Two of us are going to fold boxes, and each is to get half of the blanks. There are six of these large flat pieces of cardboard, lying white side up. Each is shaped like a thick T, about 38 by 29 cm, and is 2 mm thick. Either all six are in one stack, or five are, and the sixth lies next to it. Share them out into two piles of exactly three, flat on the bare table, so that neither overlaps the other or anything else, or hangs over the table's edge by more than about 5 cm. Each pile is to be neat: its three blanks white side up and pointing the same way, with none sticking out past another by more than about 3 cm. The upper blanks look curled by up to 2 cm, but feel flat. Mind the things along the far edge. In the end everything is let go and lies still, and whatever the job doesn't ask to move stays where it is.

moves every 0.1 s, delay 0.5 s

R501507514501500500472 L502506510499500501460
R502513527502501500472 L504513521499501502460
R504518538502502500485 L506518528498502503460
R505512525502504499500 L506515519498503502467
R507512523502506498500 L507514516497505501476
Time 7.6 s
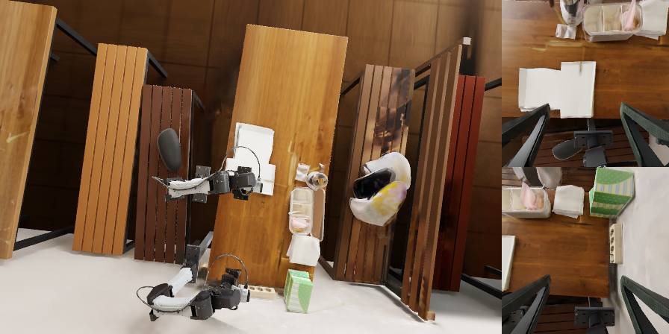C588 R487785127547588494489499401098 L499789237542591493488498401098

R508515525502507499500 L507514518496506500492
R508519534502506499500 L508517525496505501500
R508514525501505499500 L507514517496505501500
R508514524501506498500 L508514515496506501500
R508514526502506498500 L507514517496506500500
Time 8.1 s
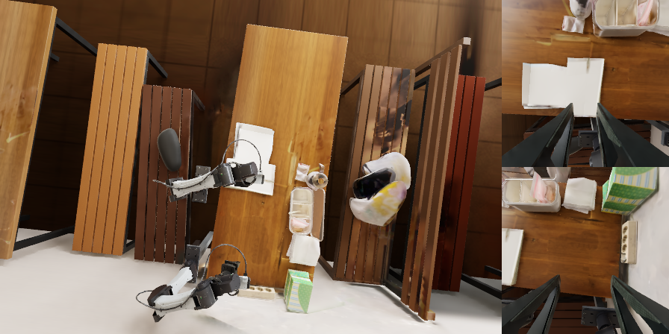C588 R486790138546589498493502400071 L500794246539592494491498400030

R507518534502505498500 L507518524496505501500
R507515525501505499500 L506514516496504501500
R508515524501506499500 L506515515496505501500
R508515527501506498500 L506515517495505501500
R508519535502505498500 L506518524495504501500
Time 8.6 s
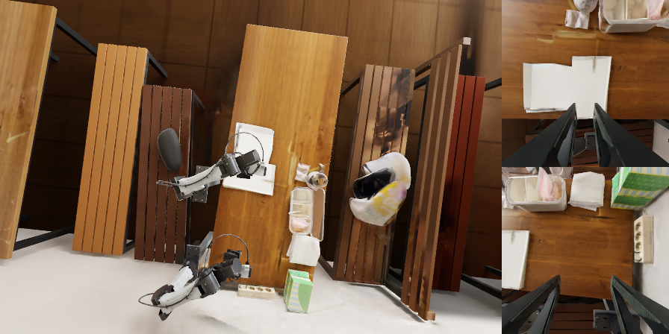C588 R488796150545589500491505401071 L502799255536593491488495401026

R506515526501505498500 L506513517496504500500
R507516524501506498500 L508510517496504499500
R508516526501506498500 L509508518496505499500
R507520534501505499500 L509512525496504500500
R507515525501504499500 L507509518496503499500
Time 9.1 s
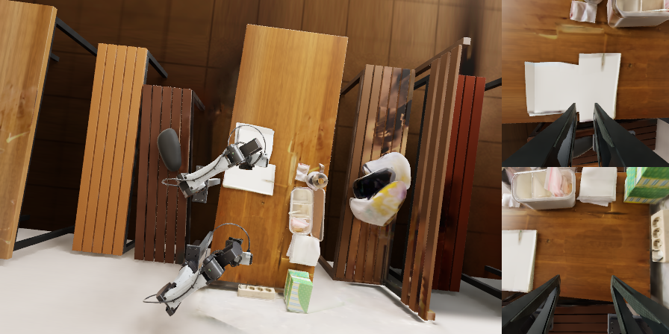C588 R489802163545589502489507401071 L504807265532594488487492401026

R508513526502504498500 L506510517496503499500
R509510529503505496500 L507509518496504499500
R509514538503504497500 L509513525496504500500
R508511530502503497500 L507510518496503500500
R509510528502504497500 L505511516495503500500
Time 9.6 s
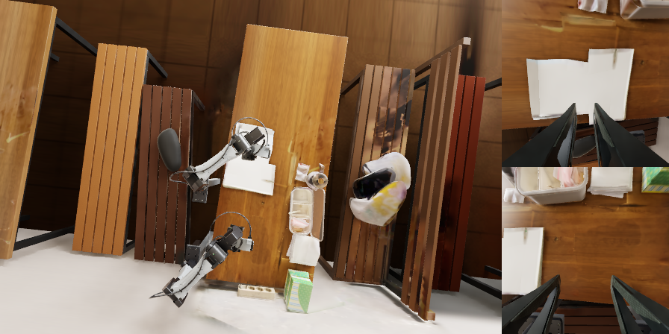C588 R489811175543590502487509401071 L506814275529595485486489402026

R509510529503505496500 L505511517495503500500
R509514538503504497500 L507514524495503500500
R507512529502503497500 L504512516495502501500
R508513528502504497500 L502513514494503501500
R508512529503504497500 L503513515494503501500
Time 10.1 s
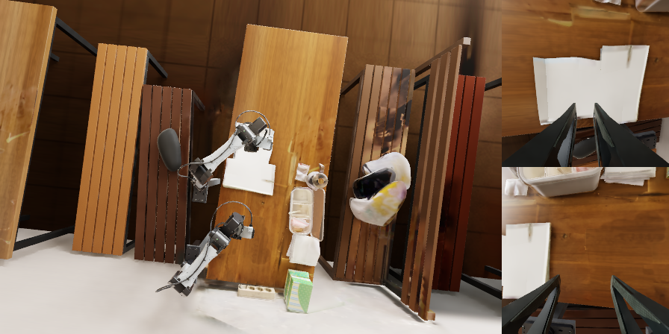C588 R490818187542591504485511402071 L508821284526595483484487402026

R509515537503504497500 L505516521494503501500
R507513528502503498500 L502513514494502501500
R506515527501504498500 L500515512493502502500
R507516528502504498500 L501515513493502502500
R508519536502504497500 L503518519493502502500
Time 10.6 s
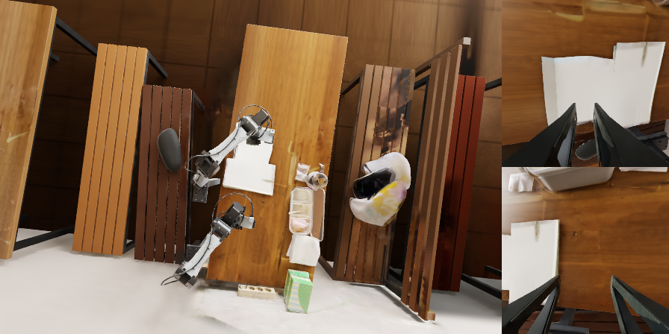C588 R492824199543590506483514402071 L511827293525595481482485403026

R505516527501503498500 L500516512493502502500
R505518525500503498500 L498518510493502503500
R506519526500503497500 L498518510493502502500
R508521530501503497500 L501520514494502501500
R505520524500502498500 L498518509494501502500
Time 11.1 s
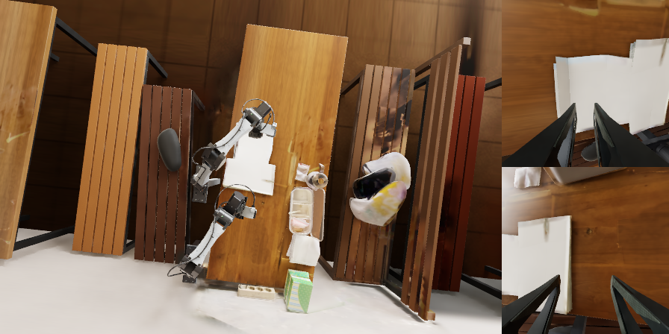C588 R494831211543590508481518403071 L514834303523595480481484403026

R504520517499502498500 L496518504494500502500
R505516513499502498500 L496515500494500502500
R505515513499502497500 L497514501495501501500
R504515511499502497500 L498514502496501500500
R503514509498502497500 L497513502496500500500
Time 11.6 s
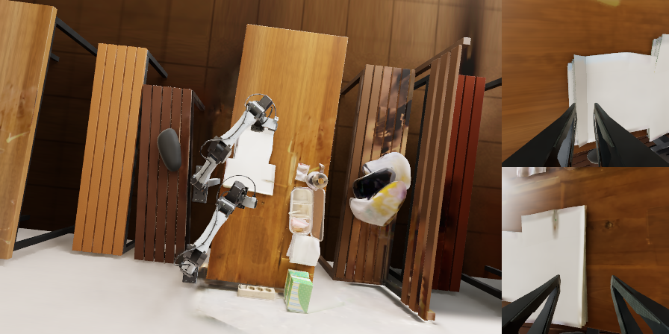C588 R495840223543590510481520404071 L516842312521595478480482404026

R503511507499502497500 L498510502496500500500
R504509507499502497500 L498511501496500500500
R504509506499502498500 L498512500495500501500
R504510506498502498500 L498511500496500500500
R503511505498501498500 L498509500496500500500
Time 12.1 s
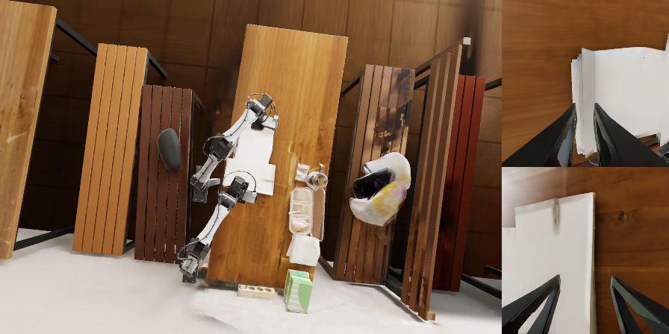C588 R495846228542590510480520404071 L516847314520595476479480404026

R502508503498501498500 L497507499496500500500
R502505501498501498500 L496506498495500501500
R502504501498501498500 L496506497495500501500
R502504500498501498500 L497505497495500501500
R502504500498501498500 L496503496495500501500
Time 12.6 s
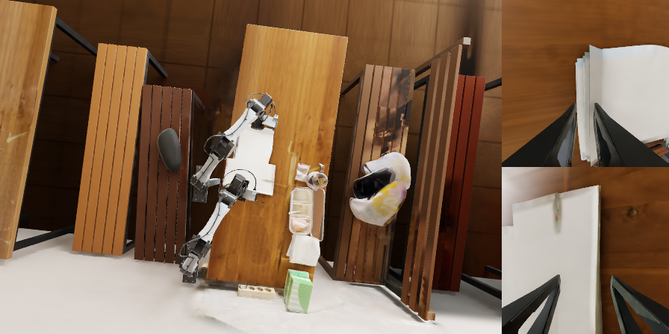C588 R496849230543590510479520404071 L516850315520595476479480404026

R502504500498501498500 L496502496496500501500
R501504500498501498500 L496502494495500501500
R501502500 L497501494496500500500
L499501496
L500500497
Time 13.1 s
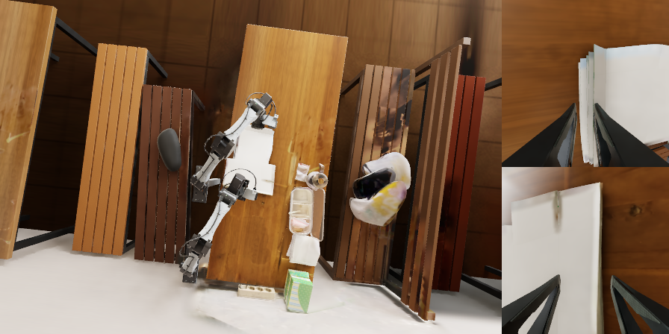C588 R496850231543590510480520404071 L516852316520595476479481404026

hold
hold
hold
hold
R499503500 L499500499
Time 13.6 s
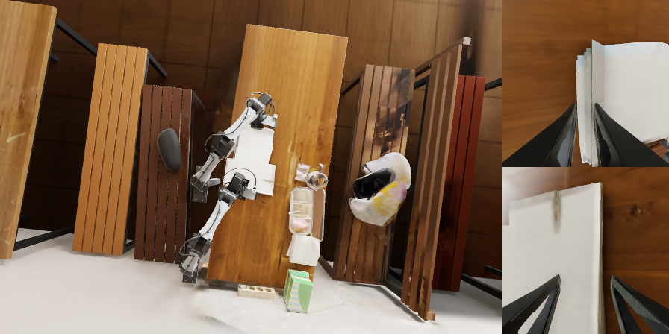C588 R496851231545589508479519404071 L515852315519594473479477405026

R500506501 L499499498
R500509500 L499499497
R500511500 L500499498
R500510501 L501498499
R499510500 L503496501503500498500
R498512498 L504495501504500498500
R498512498 L505493502504500497500
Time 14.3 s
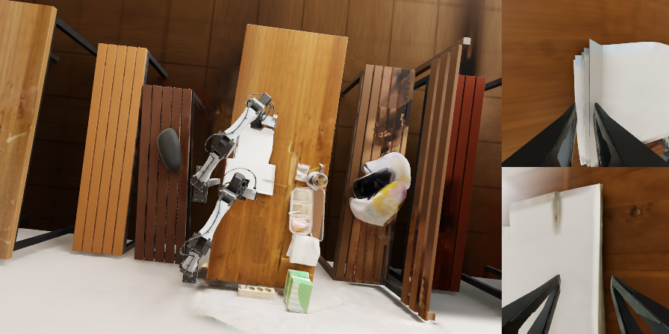C588 R496851231545589508479519404071 L515853314519594472479476405026

R500500500500500500500 L500500500500500500500
R500500500
hold
hold
R499506500499500500500 L502500500503500499500
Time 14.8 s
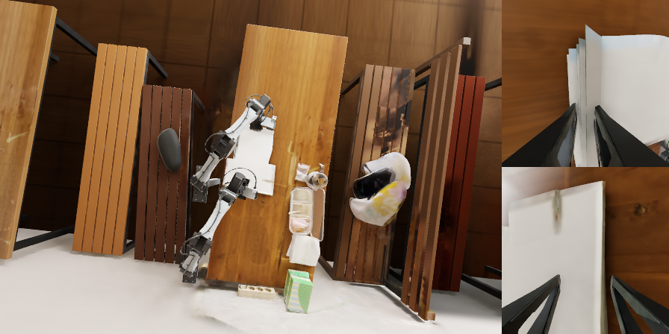C588 R497852232545589509479520404071 L514856313517594469480473406026

R499513500 L504500500505500498500
R499513500 L504500500505500498500
R499511500 L504500501504500499500
R498509499 L502500499504499499500
R498507498 L502500496503499500500
R498507498 L501500494503499500500
R498507498 L500501492
R498506499 L500501490
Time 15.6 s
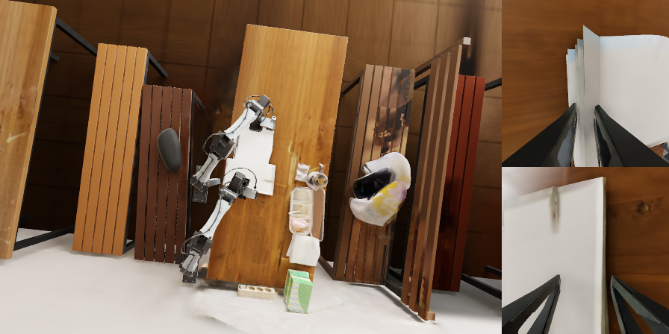C588 R497854232545589509479520404071 L514856313519594471479474406026

R498505500 L500501488501500502500
R499503502 L500501488500501502500
R500501503501500501500 L499501486499501503500
R501499505502500501500 L499501484498501503500
R501498507503500501500 L498500482497501503500
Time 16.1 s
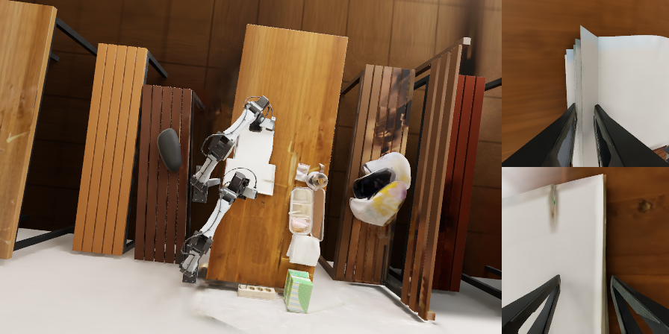C588 R497855232545589508479520404071 L513855312521594472480476405026

R502497508504500500500 L498500480497501503500
R502496510504500500500 L498500479497501503500
R501496509504500501500 L498500482498501503500
R501497509504500501500 L498500482497501504500
R501497509504500501500 L498500482497501504500
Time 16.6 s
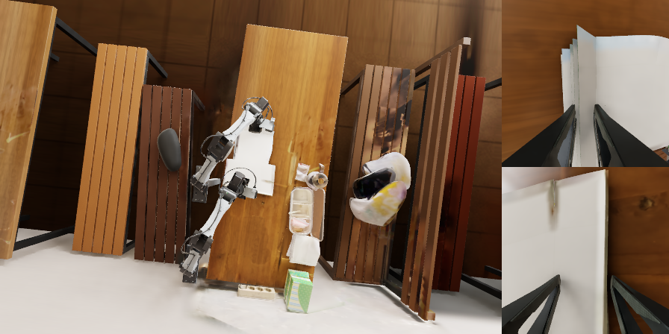C588 R496856232546589508479519404071 L513855311522594472480476405026

R501497509504500501500 L498500482496501504500
R501497509504500501500 L498500482496501504500
R501496509504499500500 L498500482496501504500
R501496509504499500500 L498500482496501504500
R501496508504499500500 L498500482496501504500
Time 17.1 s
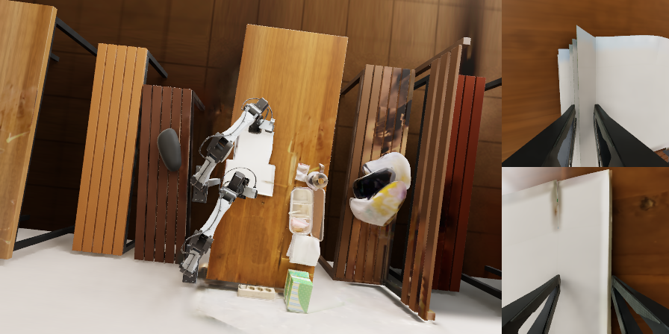C588 R497856232546589508479520404071 L513855310523594473480477405026

R501497508504499500500 L498500482496501504500
R501497508504499500500 L498500482496501504500
R501496508504499500500 L498500482496501504500
R502496507504500500500 L498500482496501504500
R502494506504500500500 L499498486496501504500
R501492505504500499500 L500497491495501504500
R501490503504500499500 L499496488495501504500
R500487499 L498497484495501505500
R499486493 L495501480495501505500
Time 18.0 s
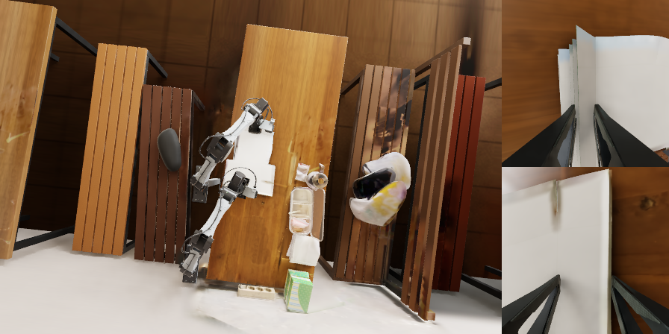C588 R497856232545589508479519404071 L513855310523594473480477405026

R499484491 L494504478495501505500
R499480491503500498500 L495505479495501504500
R499475492505500497500 L495504481494500503500
R500468492512501494500 L496504482493500502500
R501461493518502491500 L496503484492500501500
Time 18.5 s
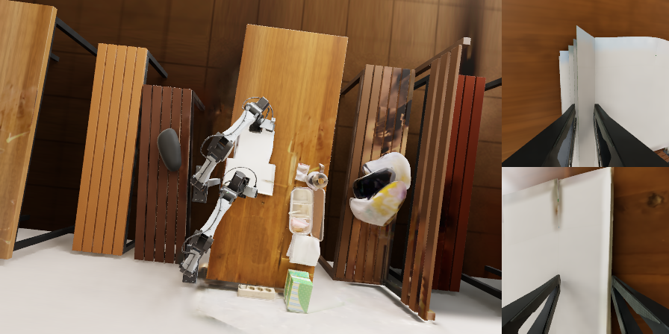C588 R497856234545589511479522405071 L514855311523594473480477405026

R503454495523503489500 L496503486491499501500
R506450499525503487500 L496504489491499500500
R508451502527504487500 L498504490492499499500
R509452503527504487500 L498504491492499499500
R510457504522503489500 L498504491493500500500
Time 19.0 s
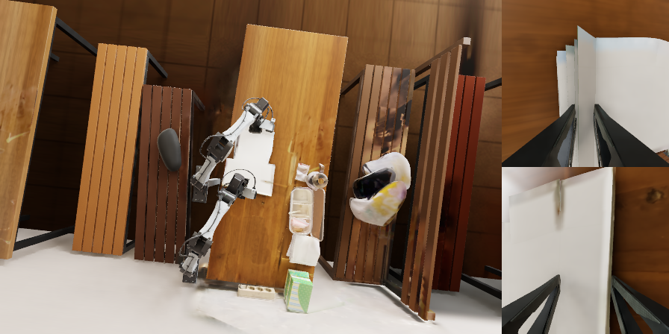C588 R495855233545588517480528406071 L514855310524593472480476405026

R510457505521503489500 L498504492493500500500
R508459504520503490500 L497504492493500500500
R506463499518503491500 L498504492493500500500
R505466497515503492500 L498504492494500501500
R505467496515503492500 L498504492494500501500
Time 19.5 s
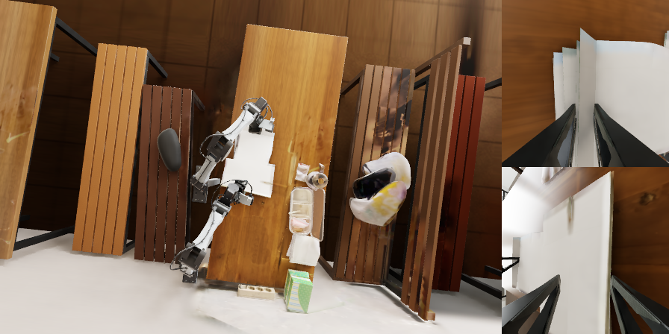C588 R494847232554576536481553417071 L514855309527591468480472406026

R505468495515504493500 L498503492495500500500
R504469493516504492500 L498503493494500500500
R504470493514504493500 L497503494495500500500
R504474492510503494500 L497503495496500501500
R504475493506503495500 L497503497
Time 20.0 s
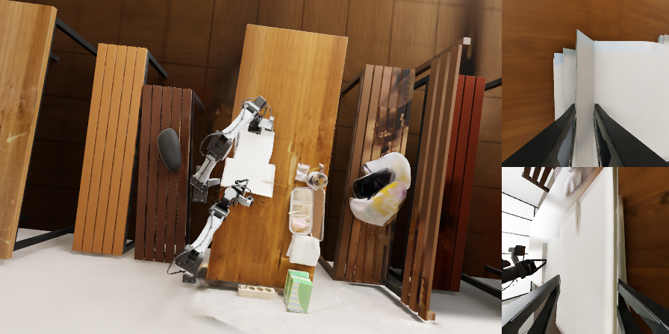C588 R495840235560563550484570430071 L514855309530589464480469407026

R504478491503503496500 L497503497
R503481489502503497500 L498503498
R503483489501503497500 L498503498
R503485490500503498500 L498503500
R503491492499502498500 L499503500
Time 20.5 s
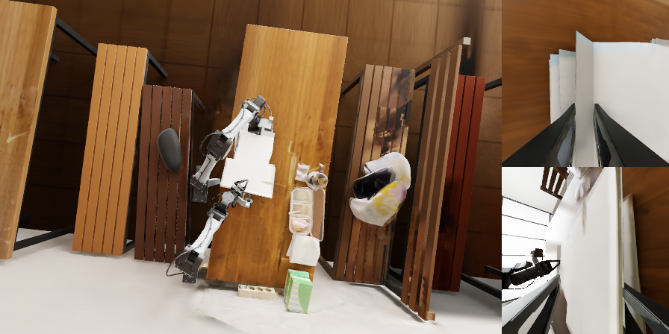C588 R495837236563553557486580442071 L514855308531586460480465408026

R503500493498502499500 L499503501
R502506494497501500500 L499503501
R500507496 L499503501
R500504498 L499503502
R499504499 L499503502
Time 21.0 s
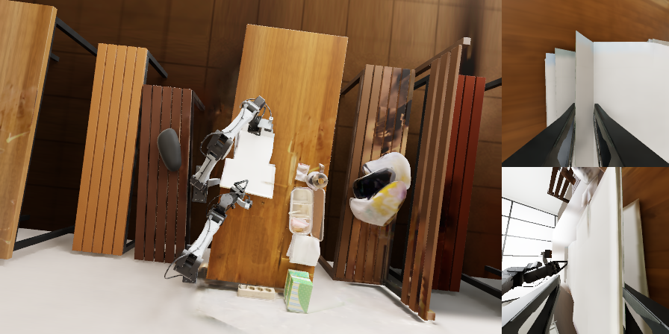C588 R495831235565548559488583445071 L514855307531586459480463409026

R499503500 L499503502
R499503500 L499502501
R499503500 L499503501
R500502500 L499503501
L499503502
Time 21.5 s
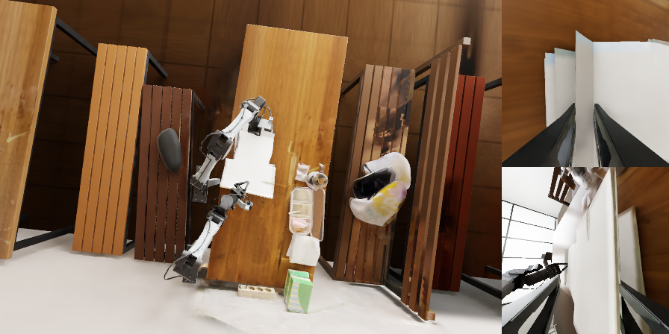C588 R496831233566548557487583445071 L514855307531586458480463409026

L499503502
L499503502
R500501501500500501460 L499502501
R500501501500500501460 L499502501
R500501501500500500460 L499503502
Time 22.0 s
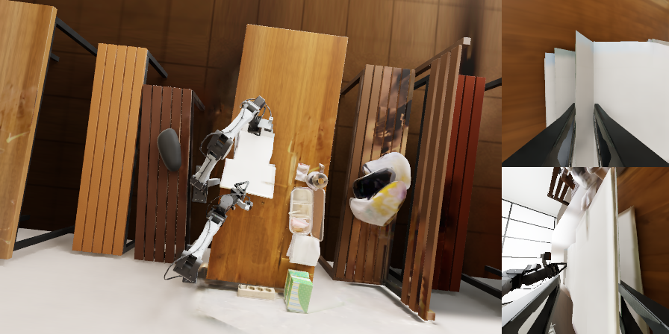C588 R496831233566549557488582444071 L514855307531586458480463409026

R500499502501500500468 L499503502
R500499502501500500477 L499503502
R499500502500500500495 L499503502
R499503500499500501495 L499502502
R499503500499500501495 L499502501
R499503499 L499502501
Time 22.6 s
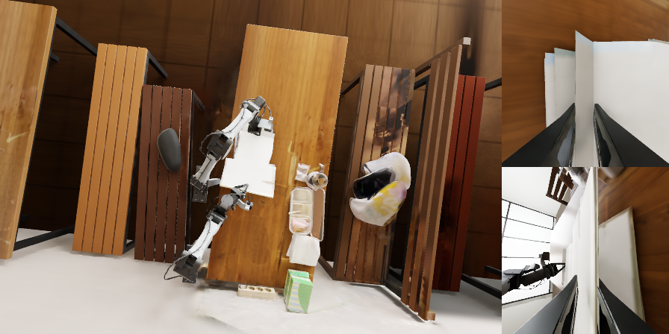C588 R496832233566550557487581443015 L514855307531586458480463409026

R499503500 L499503501
R499503500 L499502502
R500503499 L499502502
R499503499 L499502502
R499503499 L499502502
R499499499500500500495 L499493501
R500495499 L499484501
R500487499508500498495 L499470501502499497500
R500479499514500497495 L501455501503497492500
R499478500516500496495 L503452501504497490500
R499470499520499495495 L503438501504496486500
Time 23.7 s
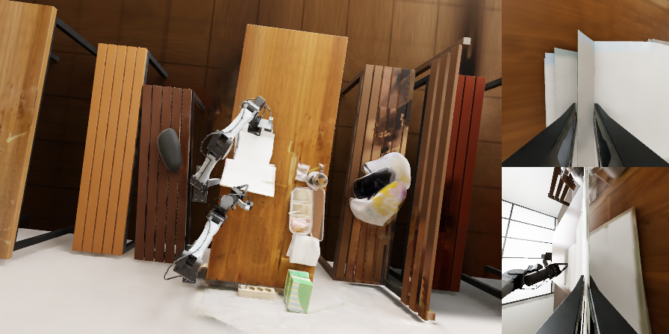C588 R496831233566548557487582445006 L514855307531586458480463409025

R500464499524499494495 L505426501505495483500
R501464499523499494495 L505429499504495483500
R501461495523499494495 L506428498503496482500
R500457491523499494495 L506428497503496481500
R500458490521499494495 L506436497502496483500
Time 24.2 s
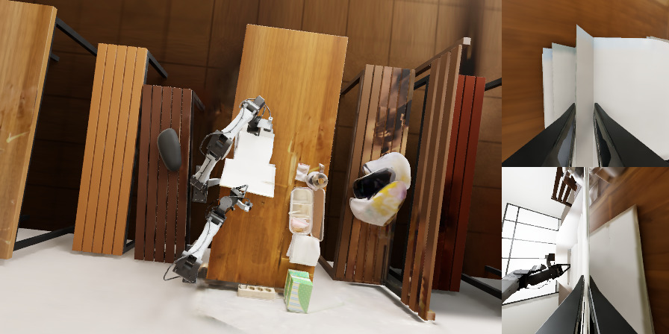C588 R496830233567544560488586450006 L512853307529586459481463409025

R501459481518499494495 L506444485504497487500
R500461471515499494495 L506453472506499490500
R499464466513499495495 L506461466506500493500
R501464464513499494495 L509465462508500494500
R501465465513497494495 L510470462510500495500
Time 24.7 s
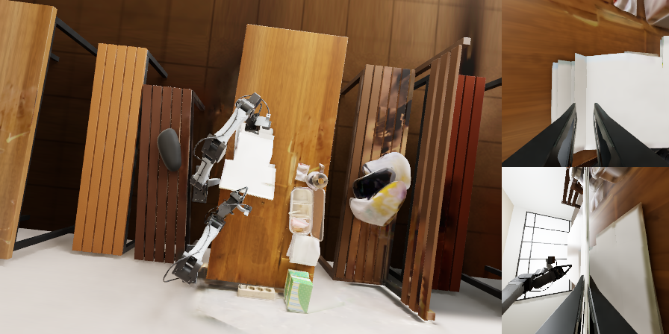C588 R496827230568533566489593464006 L511838307539584462481467408025

R501469466511497494495 L507473464510500496500
R502469466511496493495 L507473465510499496500
R502468466511496492495 L507473466511499495500
R502470468510495492495 L506476466510498496500
R503470467509495491495 L506475465510498496500
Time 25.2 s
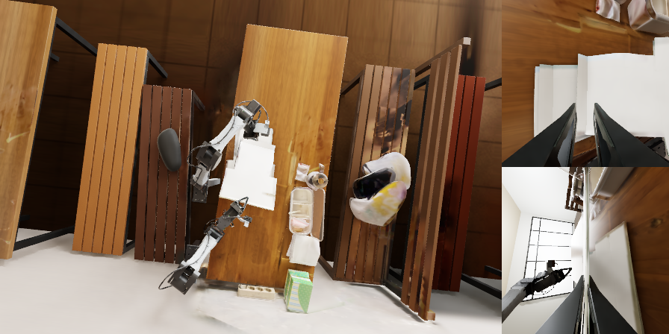C588 R496824216569530566488594469006 L510832295539584462481467408025

R504469467509495491495 L507476465509498495500
R503470468508494491495 L506477466509498495500
R504471468508494491495 L506478464508498496500
R503474467507493491495 L507478464508498496500
R502478468506493491495 L506479464508497495500
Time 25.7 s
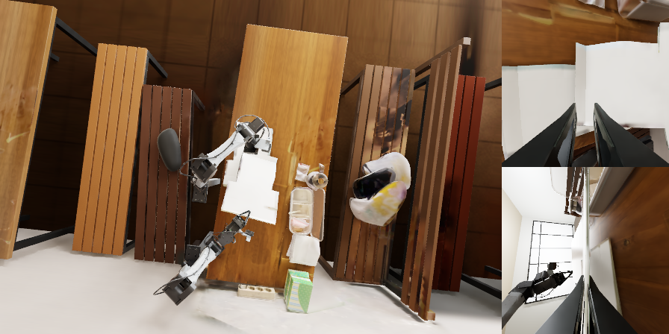C588 R499824198570530565485595472006 L509831277531588465479471407025

R499479468505493492495 L505479463507497495500
R497479469504492491495 L505479462507496495500
R496479470504492491495 L506479464506496495500
R492482470502492492495 L505484463506496496500
R488486471500492493495 L505487463505496496500
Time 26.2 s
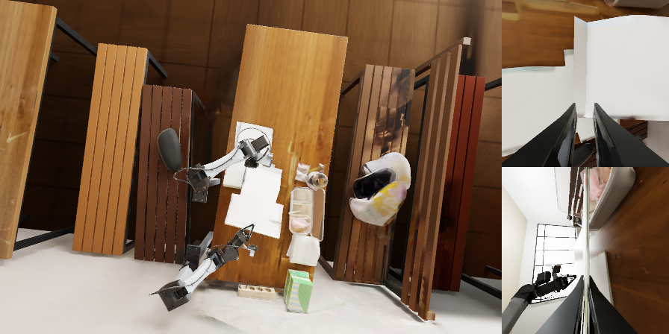C588 R504822181571528565485596475006 L508830260524592470478475406025

R485488472499492493495 L505490463505496495500
R481492471496492494495 L506490462505496495500
R477498471493492496495 L507490461504495494500
R474501472490492496495 L508489462504495494500
R471504473489491497495 L508490462503495494500
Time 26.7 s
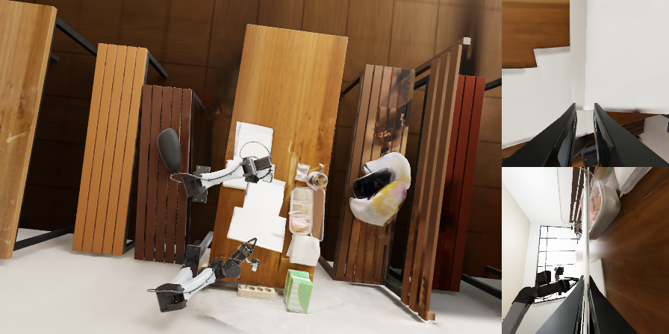C588 R506820164571526566486596477006 L507830243516596476477480405025

R469508474488491498495 L508491462502495494500
R467510473488491499495 L508494460502495495500
R472515479487491499495 L508501460501495495500
R478519485486491499495 L509507461499494494500
R486515494488491498495 L511503472498494492500
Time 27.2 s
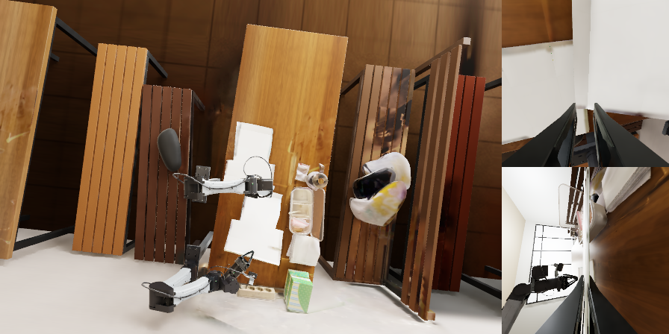C588 R502820148571531564487594470006 L505833226509598482476485404025

R492519500489492497495 L512508479497494492500
R496525503490494497495 L513513482497495491500
R498525502493496497495 L513519486497496491500
R499524501494497497495 L512520489496497491500
R500513501496497495495 L516508492495497490500
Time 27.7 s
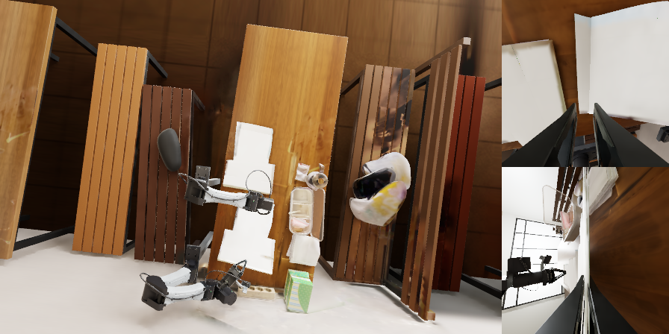C588 R493827135567544559483587455006 L504838210505599487476489404025

R502505501496498494495 L518504493495498490500
R501502502497498494495 L519503492495498489500
R500501502497498495495 L516502493496499491500
R500501502497498496495 L513503494496499492500
R500501502498498496495 L514500494496499491500
